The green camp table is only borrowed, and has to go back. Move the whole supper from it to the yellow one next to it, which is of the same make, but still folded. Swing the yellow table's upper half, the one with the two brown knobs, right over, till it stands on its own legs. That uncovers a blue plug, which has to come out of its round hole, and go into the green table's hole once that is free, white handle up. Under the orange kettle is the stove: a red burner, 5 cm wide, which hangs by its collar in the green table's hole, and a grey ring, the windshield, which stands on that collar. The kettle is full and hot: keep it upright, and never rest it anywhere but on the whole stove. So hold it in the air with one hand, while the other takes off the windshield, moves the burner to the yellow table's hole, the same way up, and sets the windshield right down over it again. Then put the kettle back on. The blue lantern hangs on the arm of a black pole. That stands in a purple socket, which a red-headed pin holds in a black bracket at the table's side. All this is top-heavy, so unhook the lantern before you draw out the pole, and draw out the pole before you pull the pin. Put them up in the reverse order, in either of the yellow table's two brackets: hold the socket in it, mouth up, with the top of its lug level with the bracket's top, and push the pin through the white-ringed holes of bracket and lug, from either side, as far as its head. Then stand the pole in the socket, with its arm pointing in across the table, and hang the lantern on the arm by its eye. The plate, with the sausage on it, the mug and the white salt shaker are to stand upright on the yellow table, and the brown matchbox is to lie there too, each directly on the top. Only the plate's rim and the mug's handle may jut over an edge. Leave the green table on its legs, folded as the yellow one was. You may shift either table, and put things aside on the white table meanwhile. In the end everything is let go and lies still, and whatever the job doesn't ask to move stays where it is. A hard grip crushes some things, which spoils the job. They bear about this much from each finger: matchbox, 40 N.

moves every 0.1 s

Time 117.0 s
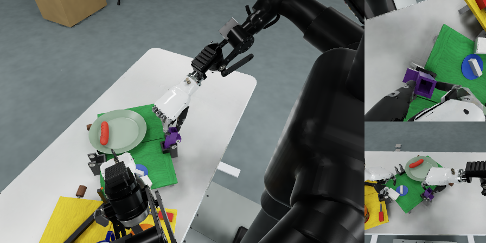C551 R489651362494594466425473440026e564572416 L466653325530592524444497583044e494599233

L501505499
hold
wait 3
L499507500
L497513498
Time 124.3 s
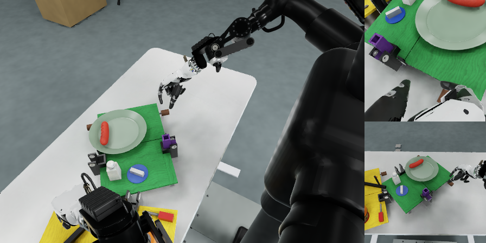C551 R482657399460572443438525574041e570577421 L449636293505598519422492563057e508570220

R506526525488538493500 L494505427514476483500
R507525519489532494500e490507494 L497507428514477484500
R505518511492521496500e489499493 L500511428513477484500
R498506506497512498500 L501513430513477483500
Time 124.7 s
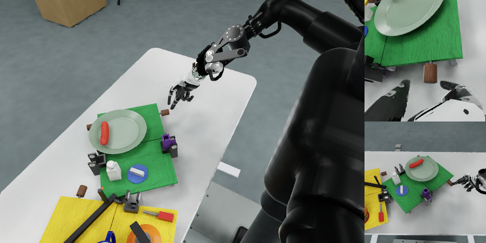C551 R485666406444568453475540588041e568581420 L449639265519588544406504533058e519563216

R496500502499505500500 L503517436511479483500
L505522442509481484500
Re494491496 L505531467506488490500
Re493488494 L504539489502495495500
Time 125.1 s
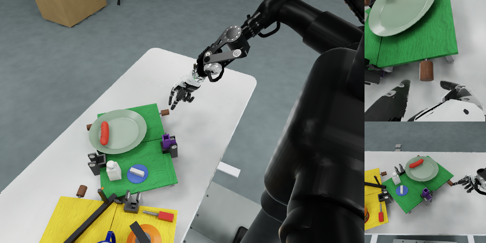C551 R485667407443568454478541588041e566580419 L450650247522578558403519512058e518563216

R495494498 L505533504
L503525505
R502502502 L502512504
R502502501e496493496 L501504502
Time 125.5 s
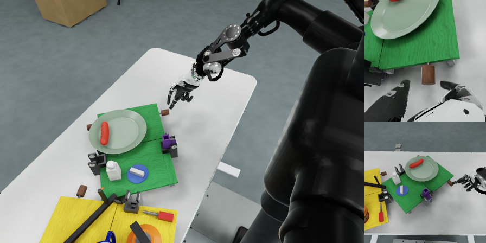C551 R484667407443568454477541588041e565578418 L451658248524578558403520512058e513566217

Re496493496
R497497499
hold
hold
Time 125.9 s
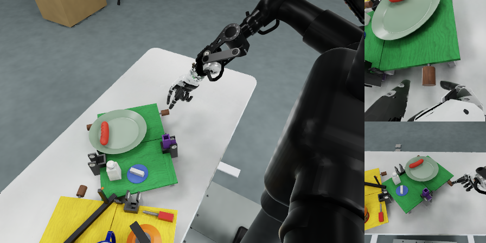C551 R484666407443568454477541588041e565577418 L451658248524578558403521512058e513566218

hold
hold
hold
hold
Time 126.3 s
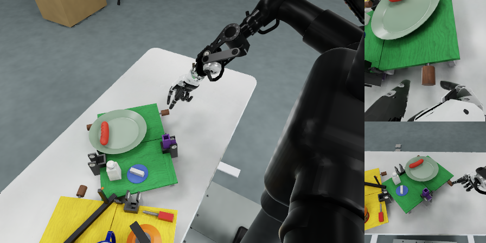C551 R484666407443568454477541588041e564577417 L451658248524578558403520512058e513566218

R495508497 L502507504
R490516494500501499500 L503515507
R491521491 L506519509
R492520490 L505518509
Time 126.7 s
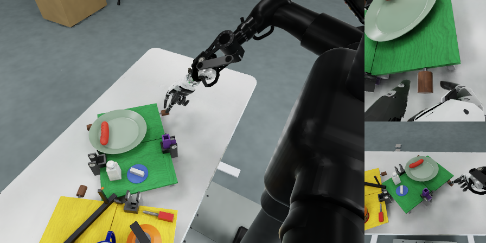C551 R480671405443568455478540589041e560580415 L451663250523578559403520512058e511568218

R497512494499500499460e489502491 L505515508
R500505497499499499460e493495494 L505513507
R497497499501499501482 L503507504500500499460
R498498500501500501482 L502503501500500499460
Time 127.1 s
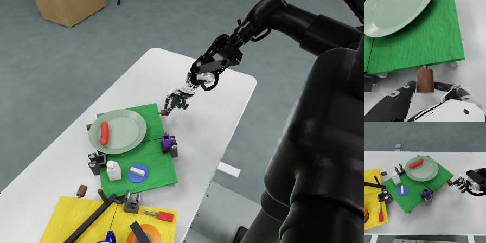C551 R480674404444569454478541588022e558581413 L453667253524577559403520513040e509570219

R498498500500500501482 L501501500500500500464
R498498500 L501501500500500500465
R498498499 L501501500500500500465
R498498499
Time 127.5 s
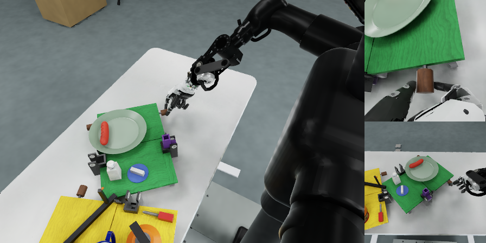C551 R480674404443569454478541588022e558581413 L453667253524577559403520513040e509570219

R498498499
R498498499
R499499500
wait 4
R501499501 L501500500
R502499503 L501499500
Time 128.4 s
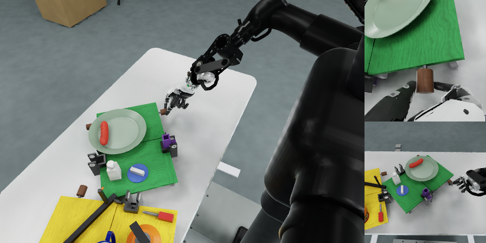C551 R480673404443568454478541588022e558581413 L453667253523577559403520513040e509570219

R504499507
R507500511
R510501516
R512502520e506493504
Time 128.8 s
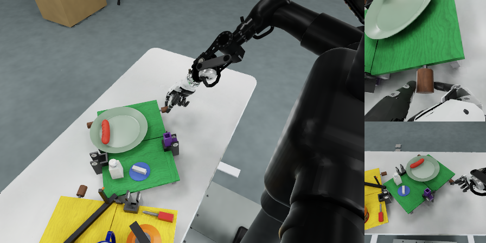C551 R481672407443567452476542588022e560580415 L453667253523577559403520512040e509570219

R514503522e506493505
R513501521
R512502521
R513503522
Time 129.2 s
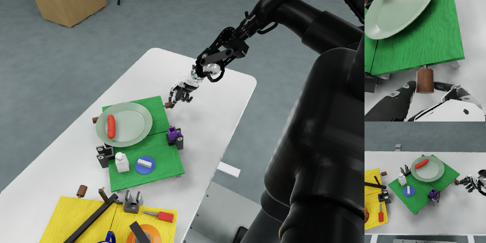C551 R485672412443567452476542588022e563578417 L453667253524578559403520512040e509570219

R514503522
R515504522
R515504522
R515505522
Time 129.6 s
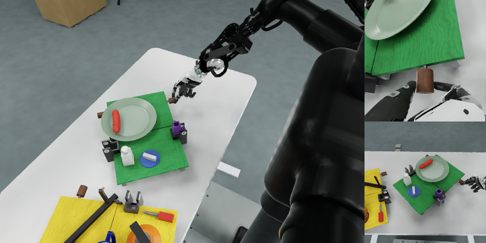C551 R488672418443567452476542588022e566577419 L453667253524578559403520512040e509570219

R515505522
R515504522
R514504521
R513504520
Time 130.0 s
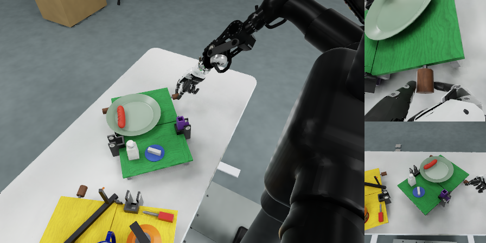C551 R491672424443567452476542588022e569576421 L453667253524578559403520512040e509570219

R512504518
R511504516
R510504514
R509505513
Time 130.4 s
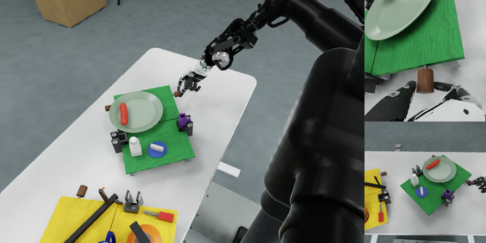C551 R493672427443567452476542588022e571576422 L453667253524578559403520512040e509570219

R508505510
R507505508
R507504508
R507504508
R507505508
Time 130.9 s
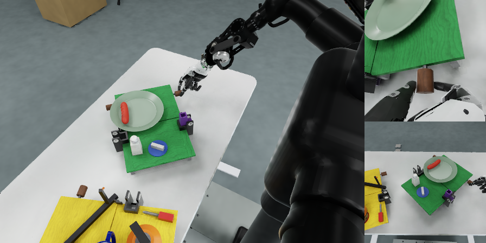C551 R494672428443567453476542588022e571576422 L453667253524578559403520512040e509570219

R506504506
R504502504
R502501502
hold
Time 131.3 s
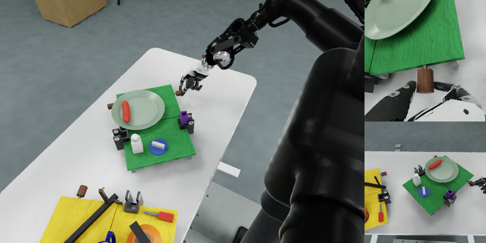C551 R495673429443568454478541588022e572576422 L453667253524578559403520512040e509569219

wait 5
R502500502 L500499500
R503500504 L500497500500499501490
R505500508 L500497502
R505500509 L498498504500500502490
R506499512 L497498508500502502490
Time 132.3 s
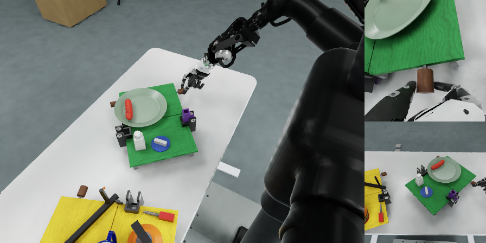C551 R497673433443568454478541588022e573576423 L454666253523578558403520512040e510569219

R507499514 L497499512
R508499515 L497498516501503501490
R508499515 L497498518501504501490
R508499515 L497498518501504501490
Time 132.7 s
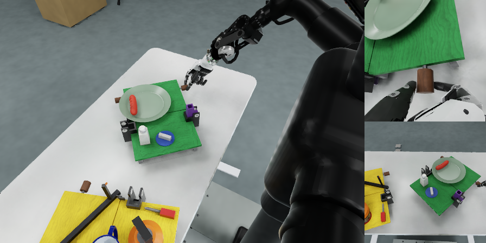C551 R501673439443568454478541588022e576577424 L453666256525579556403519515040e509569219

R508499515 L497499518501503500490
R508499515 L497499518502503500490
R508499515 L498498518502504501490
R508499515 L498498517501504501490
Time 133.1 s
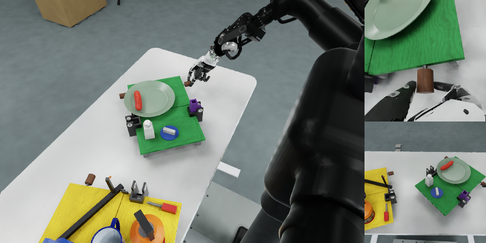C551 R504673445443568454478541588022e578577425 L453666261527579556404519519040e508570219

R508499515 L498499517501503501490
R508499515 L498499518501503500490
R508499515 L498498518501504500490
R508499515 L498498518502504501490
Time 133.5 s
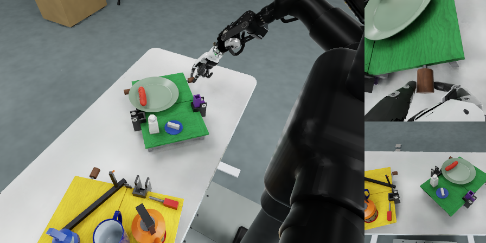C551 R508673451443568454478541588022e580578426 L452666266529579554405519523040e507571220

R508499515 L498499518502503501490
R509499515 L498499518501503501490
R509499515 L497498519501504501490
R508499515 L498497518502504500490
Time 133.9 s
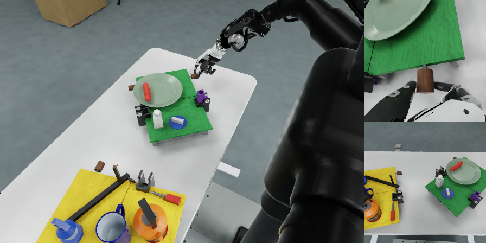C551 R512673457443568454478541588022e582579426 L452666270531579553406519527040e505573221

R508499515 L498498518502503500490
R508499514 L497498517501503501490
R507499512 L498498517501503501490
R505499509 L498498516501503501490
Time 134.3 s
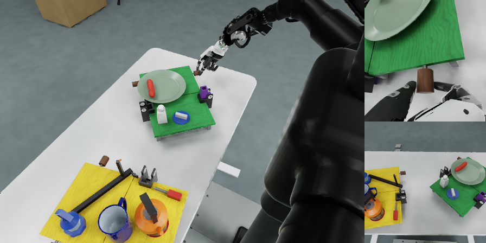C551 R515673462443568454478541588022e583581427 L452666275533579552407519530040e503574222

R504499508 L498498515501503500490
R503499506 L498498513
R502500505 L498498511
R501500502 L499498508
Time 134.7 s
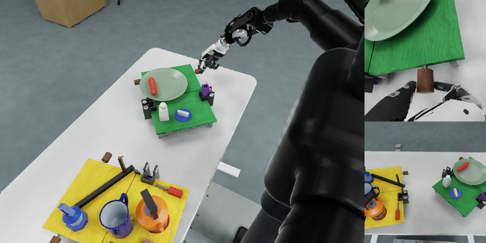C551 R516673465443568454478541588022e583582427 L452666277535579551407520532040e502575223

L499498507
R499499499 L498498506
R499499499 L498498506
R499499499 L498498506
R498499498 L498498506
R499499499 L498498505
L498498505
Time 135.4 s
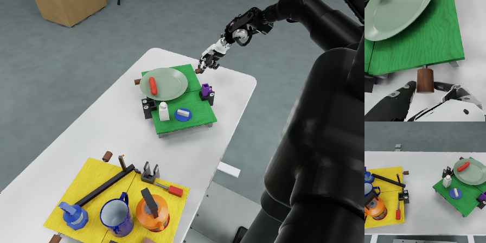C551 R517673465443568454478541588022e583582427 L452666278535578551408520532040e502575223

L499498504
L499498504
L499499503
L499499503
L499499502
L499499502
L499499502
R499501499 L498499504501502501490
R499503499 L498499506
R499502499500500500528 L498499509501504500490
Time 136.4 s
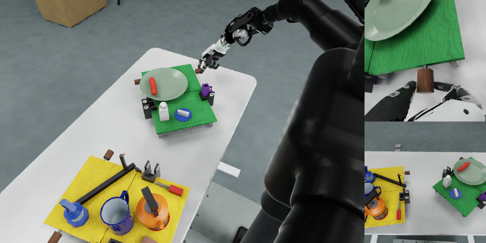C551 R517673465443568454478541588023e583582427 L451666280535578551408519534040e501575223

R499502499500500500528 L497499511500505500490
R500502499500500500518 L497499513500505500490
R501502499500500499505 L498499514501505500490
R501502499 L498499514501505500490
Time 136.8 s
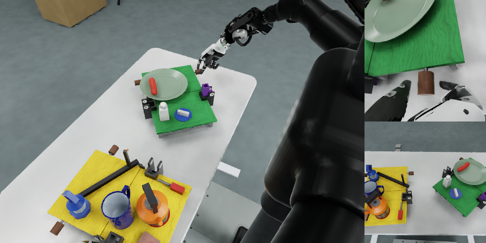C551 R516673465443568454478541588039e583582427 L450666284539578549410519540040e499577225

R501502499 L498500514501505500490
R505493503 L498500514501505500490
R510483507 L498499513500505500490
R511474505504494501500 L497499513500505500490
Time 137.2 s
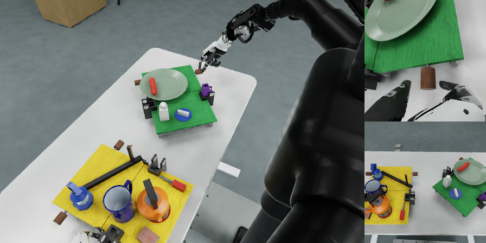C551 R519669466445569453476540588039e585579427 L449666288542578546413519546040e496579228

R510470500507489501500 L498499514501505500490
R504471487512479502500 L498500514501505500490
R499475477517470502500 L498499513500505500490
R495478468517468501500 L498499512500505500490
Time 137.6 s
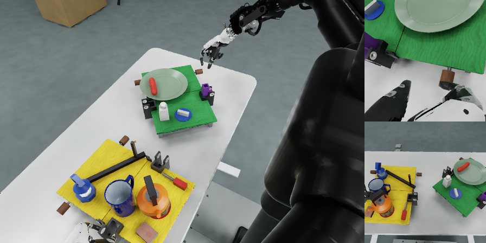C551 R522661459462579452446523581039e591569427 L448666293544579543416519551040e494580230

R494480467517468501500 L499499511501504500490
R492482466517467502500 L500500509501503500490
R493484466517467501500 L500500507
R494486465517467501500 L500499504
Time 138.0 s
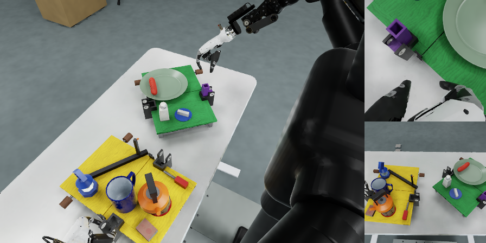C551 R521656445485591461413507548039e593561425 L448666295546578542418519554040e492581232

R493487465517467501500 L500499503
R494490466517467501500
R494492466518466502500
R495496468516469502500
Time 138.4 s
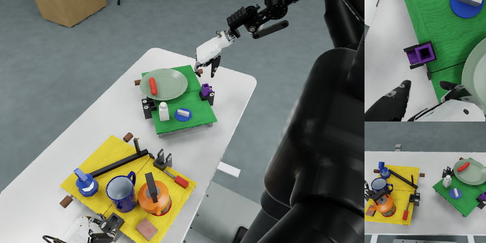C551 R520653432499599483400499501039e592556423 L448666296546578542418519554040e492581232

R496499472515473501500
R498501481511481500500
R497500486506487500500
R498500494503494500500
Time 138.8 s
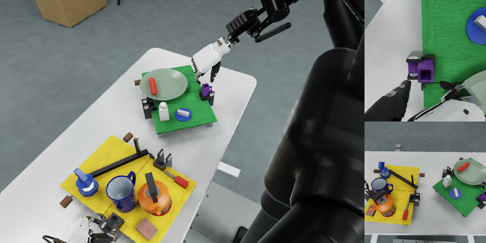C551 R519654425501600497403500476039e589554421 L448666296546578542418519554040e492581232

R499500498
hold
hold
Re512508506
Re522517512
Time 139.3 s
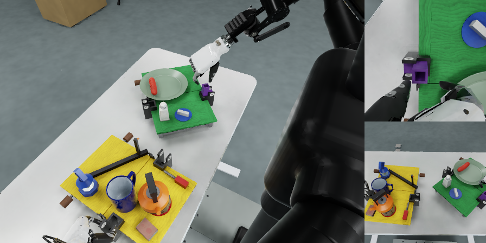C551 R518653423500600498404500474039e591556422 L448666296546578542418519554040e492581232

R506504504e526522513
R505503503e527526513
R509505506e528530512
R514509511501503497500
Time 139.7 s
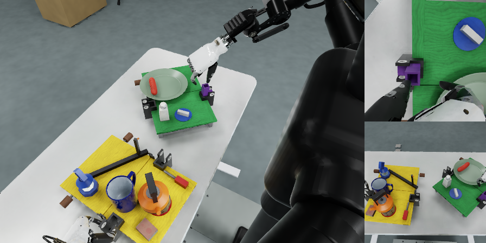C551 R516652421499600495404497473039e598563426 L448666296546578542418519554040e492581232

R516510513502504496500
R507501510503502498500
R502498507
R501498505
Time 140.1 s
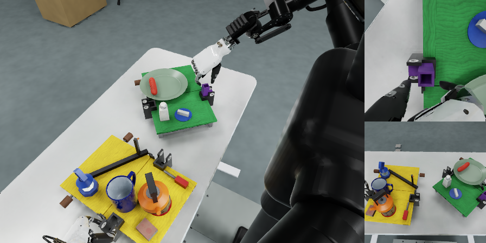C551 R520655424502600496403501476039e600565427 L448666296546578542418519554040e492581232

R497496502
R497496501
R497497500
R498498500
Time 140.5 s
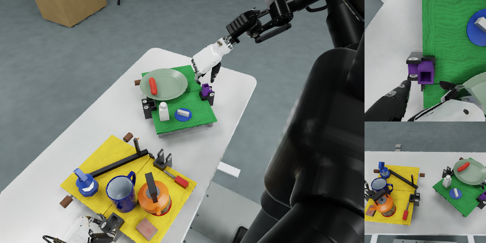C551 R519654424501600497403500476039e601566427 L448666296546578542418519554040e492581232

hold
hold
hold
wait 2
R499504498502499501500 L499501501
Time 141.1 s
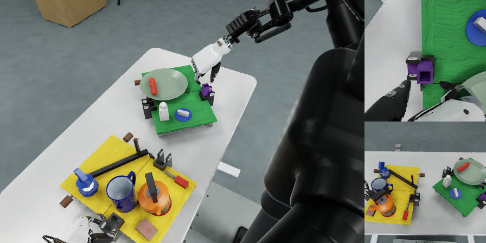C551 R519654425501600498403500476040e601566427 L448666296546578542418519554040e492581232

R499508495504499501500 L499502501
R500511494 L500502501
R501512495 L500503500
R500512498 L500502500500501500527
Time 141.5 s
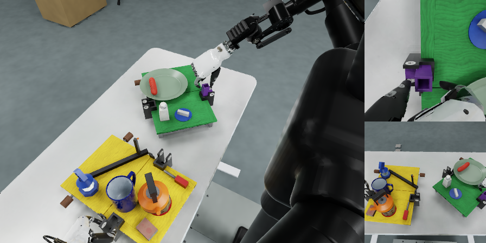C551 R519658423500600501403500475040e600567427 L448667296546578542418519555040e492582232

R500510499 L500501500500501500527
R500506500 L500501500500500500522
R500502500 L499504496498499500506
R499500500501500501460 L499504496
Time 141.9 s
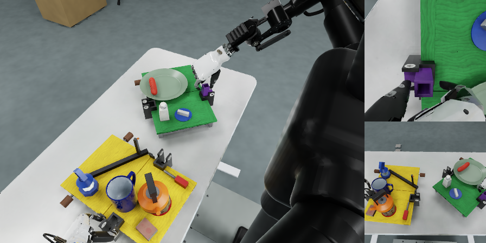C551 R519660423500600501403500475031e599568427 L448666297546578543419518555055e492582233

R499500500501500501460 L500503497
R500500499500499500481 L500502497
R500500500500500500481 L500502498
R500500500500500500481 L500501498
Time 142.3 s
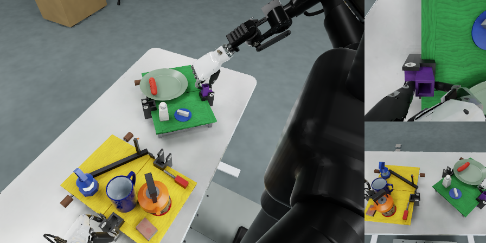C551 R519660423500600501403500475023e599568427 L448667297546578542419518555055e492582233

L496491495
L492481493
L488469496502499500500
L489462500
